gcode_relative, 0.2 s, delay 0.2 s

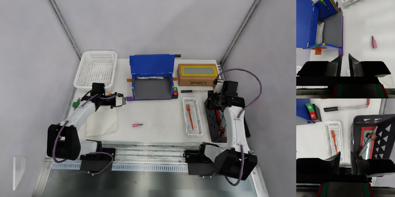R 252 -344 177, 56 0 -83, -1 -100 0, 35. L 290 162 137, 27 -83 -48, -91 -6 -41, 20. Camera -171 2 960, 51 2 -86, 3 -100 0

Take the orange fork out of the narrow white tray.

T1 G91 G1 X0.0 Y10.4 Z-14.9 A0.1 B1.8 C1.2 S29.4
T2 G91 G1 X0.0 Y0.0 Z0.0 A0.0 B0.0 C0.0 S20.1
